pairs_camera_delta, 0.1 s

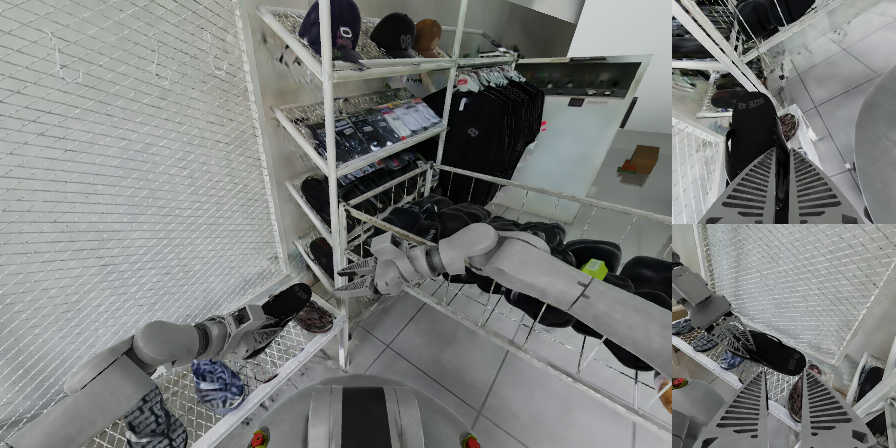R 12 148 692, -78 31 55, 23 -67 70, 47. L -166 276 730, 40 22 89, 51 75 -42, 15. Base. Camera 814, -4 -86 -51

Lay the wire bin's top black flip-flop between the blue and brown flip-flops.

R: position x=+23 y=-12 z=+11 rotation rx=-4.4 ry=+5.0 rz=+3.5 grip=+1 | L: position x=-5 y=+3 z=+16 rotation rx=-1.5 ry=-6.0 rz=-6.5 grip=-15 | base forward=+0 left=+0 turn_left=+0.0
